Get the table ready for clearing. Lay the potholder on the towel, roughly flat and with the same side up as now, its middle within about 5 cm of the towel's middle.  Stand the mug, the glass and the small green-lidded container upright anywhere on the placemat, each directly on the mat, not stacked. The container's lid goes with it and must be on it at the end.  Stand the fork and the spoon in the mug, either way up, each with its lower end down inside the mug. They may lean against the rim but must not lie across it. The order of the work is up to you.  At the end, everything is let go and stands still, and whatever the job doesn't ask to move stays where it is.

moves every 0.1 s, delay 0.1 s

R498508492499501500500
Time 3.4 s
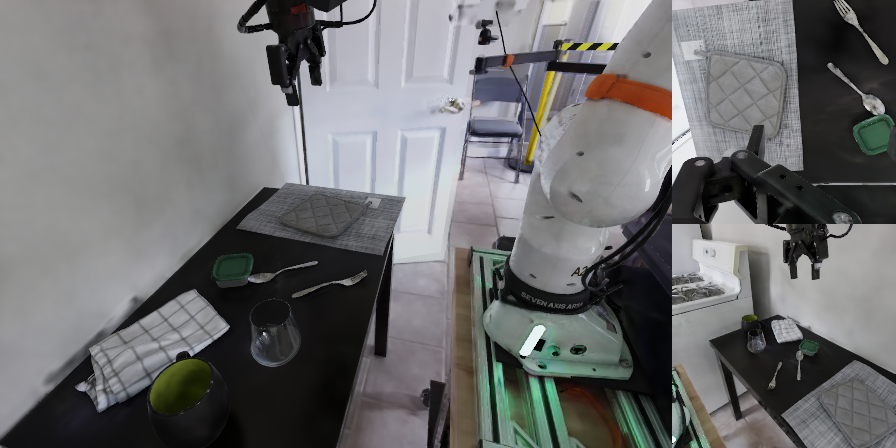C533 R486542415508598518457520412090e588468350

R496515483499503501500
R493524474498505502500
R490529467498506503500
R490531465498507503500
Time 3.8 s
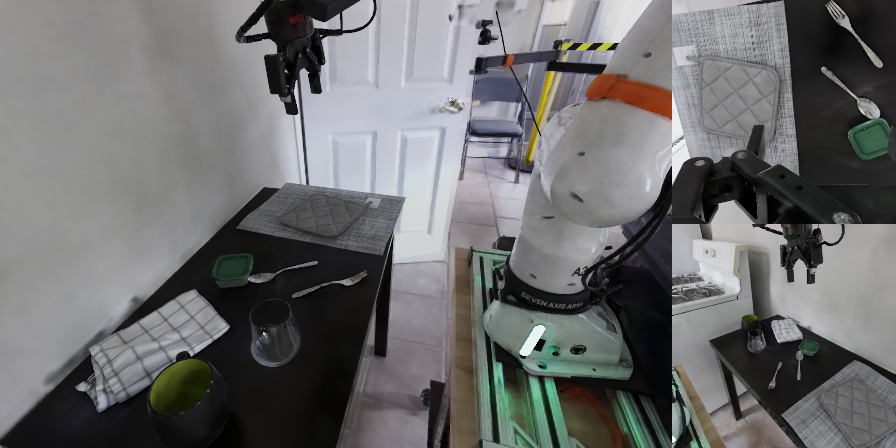C533 R484547410509598516455518413090e588468350

R490531465498507503500
R490531465498507503500
R490530465497507503500
R490531465497507503500
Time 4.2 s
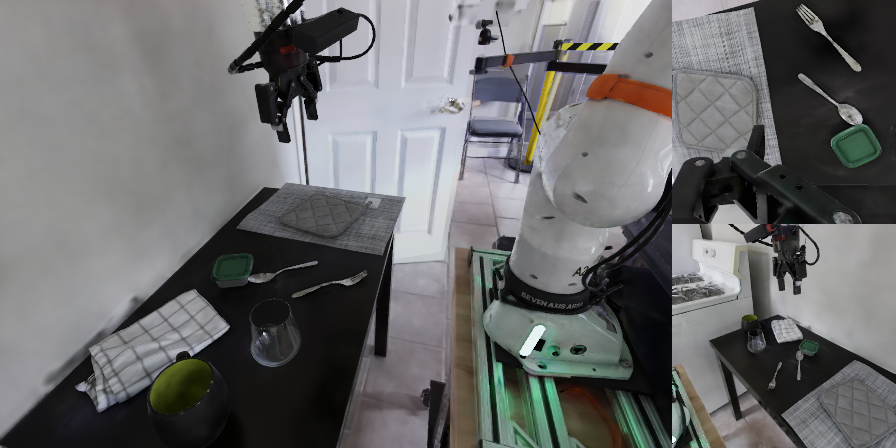C533 R482556399508599514450516415090e587468349

R490531466497508503500
R490531466498508503500
R490531466498508503500
R490531465498507504500
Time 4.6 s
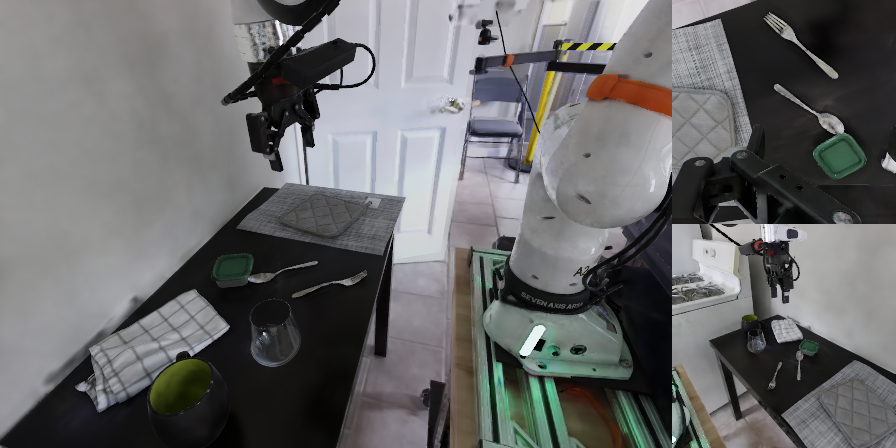C533 R479566389507599511445513418090e586468349

R490532465497507504500
R490532465497508503500
R490532466497508503500
R489531466497508503500
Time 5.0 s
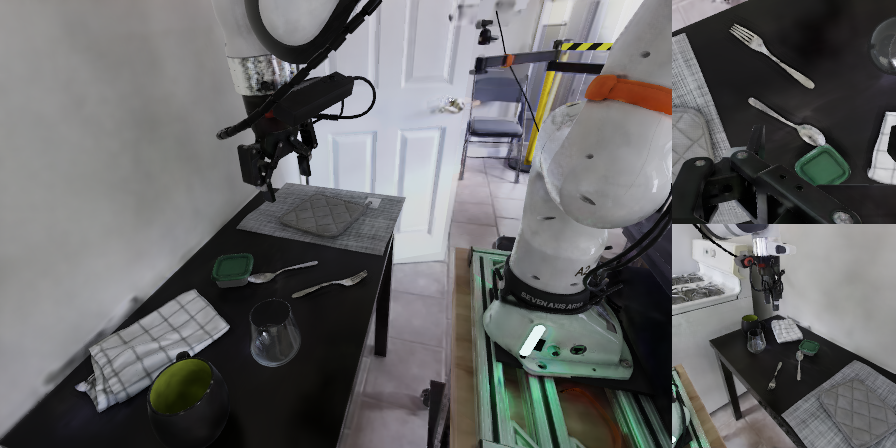C533 R477575379505599508439510421090e584468349

R489531465497508503500
R489531465497508503500
R489532465497508502500
R490532465497507502500
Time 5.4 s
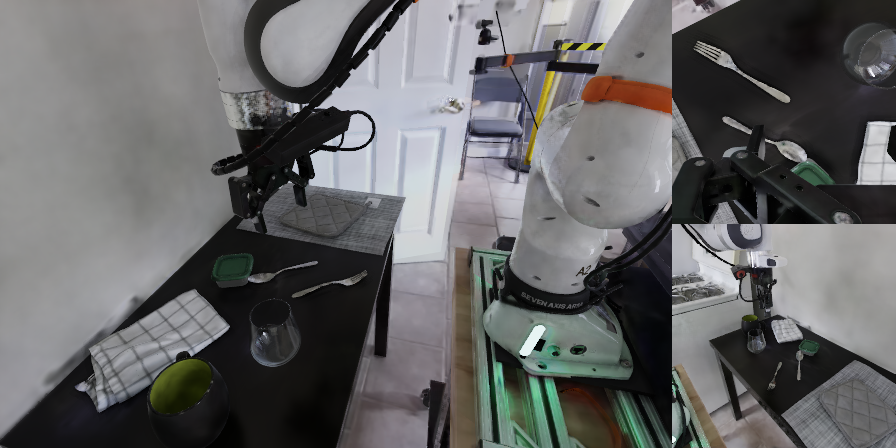C533 R474584369504600506434507425090e579468350

R489532465497507502500
R489532465497508503500
R490529468497507502500
R492523475497506502500
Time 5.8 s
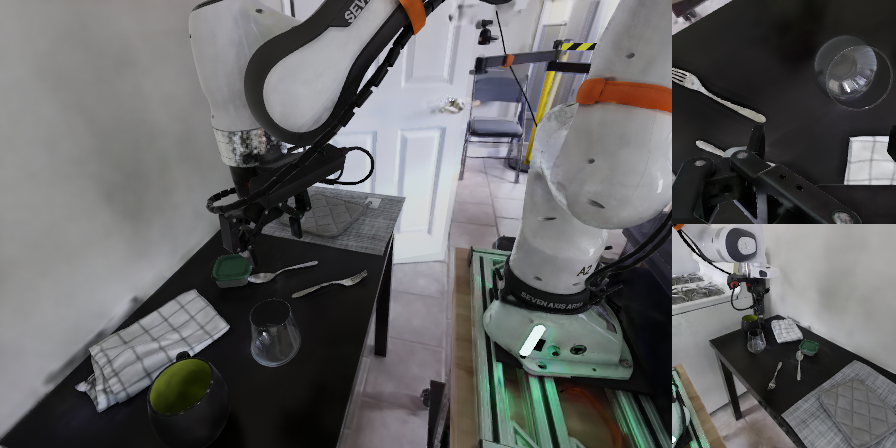C533 R472593359502600504430504428090e574468350

R493519479497506502500
R493516482498505502500
R494514484498505502500
R495512485498504501500
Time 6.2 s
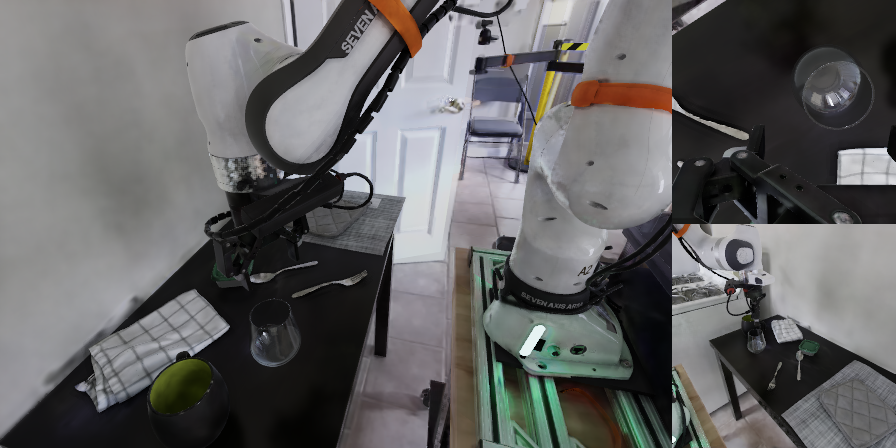C533 R470598354501600502428502431090e569468351

R496510487498504501500
R496508489499503501500
R496507490499503501500
R496507490499503501500
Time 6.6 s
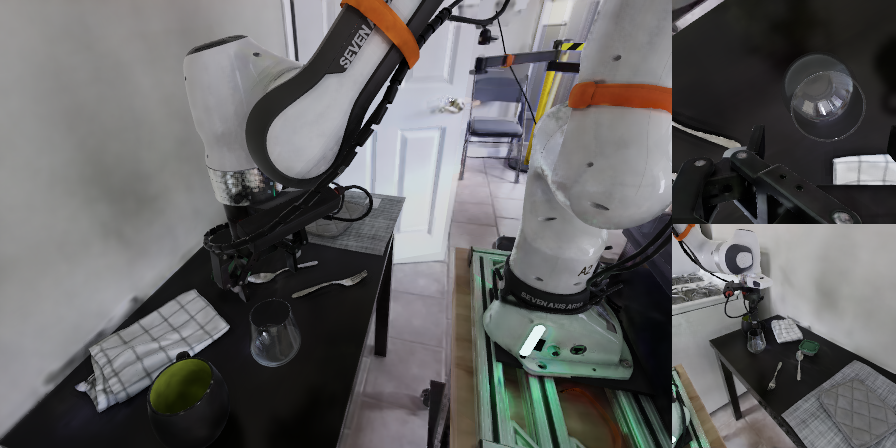C533 R470601351501600501427502432089e567469351

R496507490499503501500
R496506491499503501500
R497504493
R497502495
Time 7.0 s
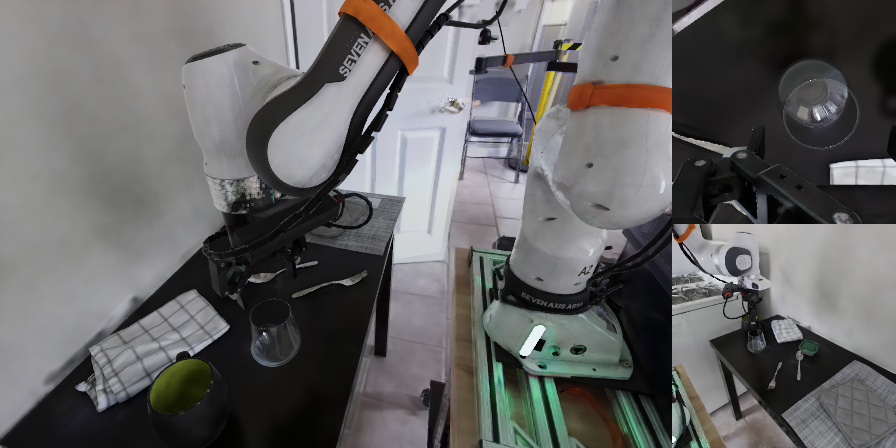C533 R469603349501600500426501433089e566469352

R497501496
R497500497
R497500497
R498501497
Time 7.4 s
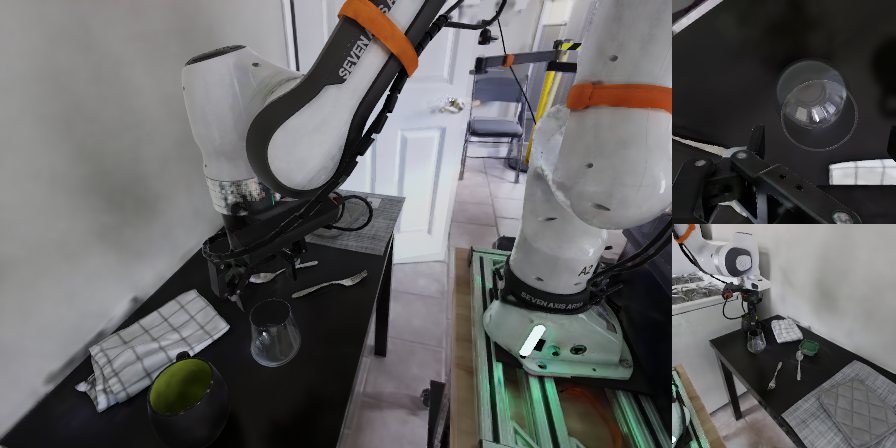C533 R469603349501600500425501434089e565469352

R498501497
R499501498
hold
hold
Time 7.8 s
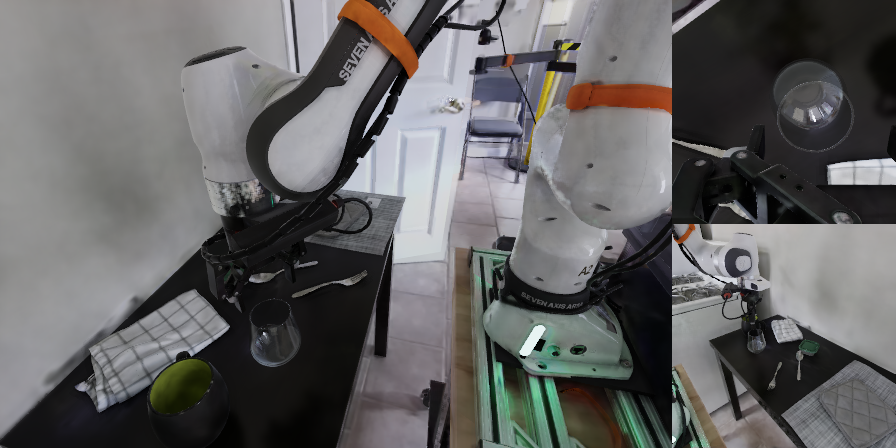C533 R469603348501600500425500434089e565469352

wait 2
R500509502
R500520503
R500528504
R501532505
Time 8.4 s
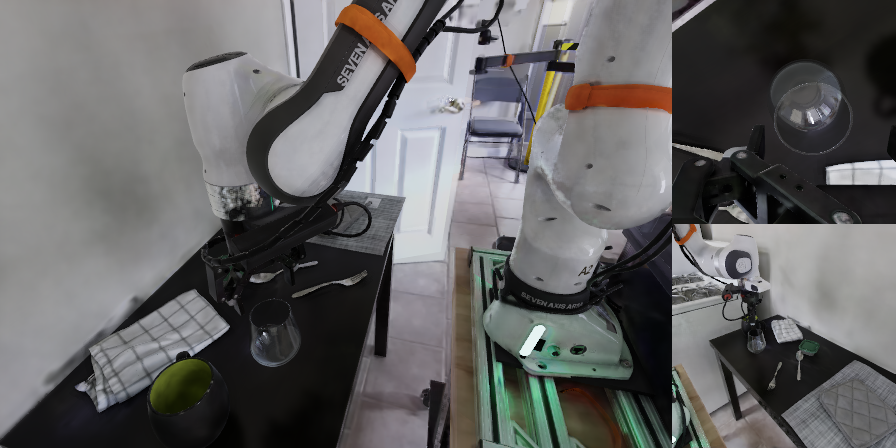C533 R468606347500600499424499435089e562470352

R501527507
R501523508
R501518509
R501515509
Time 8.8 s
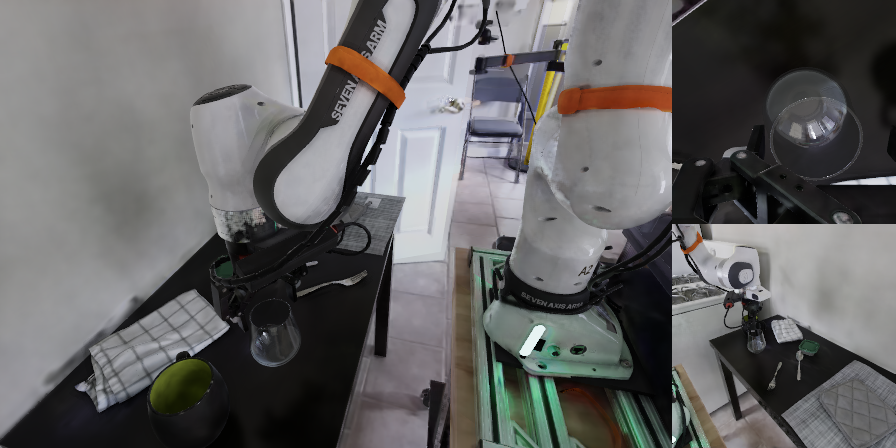C533 R468614347501600498424499435089e557471354

R501513509
R502511509
R502511509
R502511508
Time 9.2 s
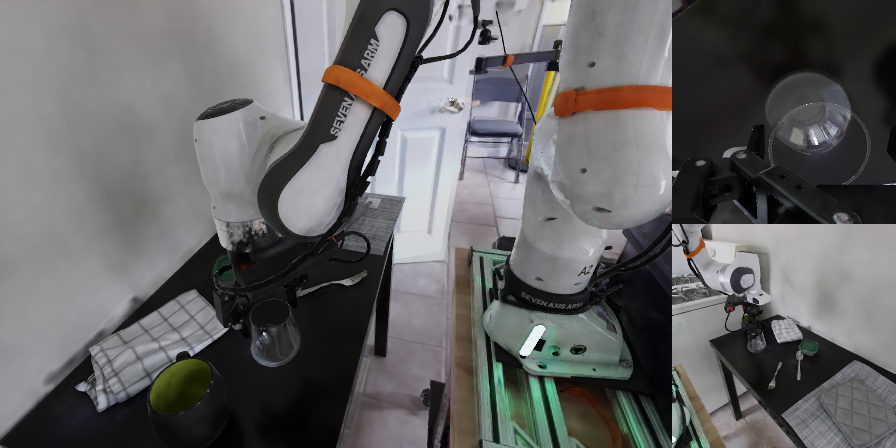C533 R468617347501600498424499435089e553472355

R502510508
R502507508
R502504508
R502502509
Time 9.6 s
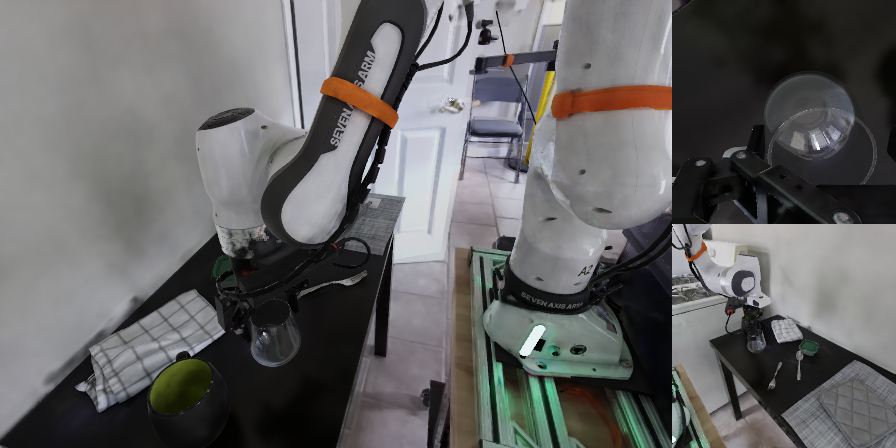C533 R468619347501600498424499435089e552473356

R502501509
R502501507502499501460
R502501505501499501460
R502500502501500501460
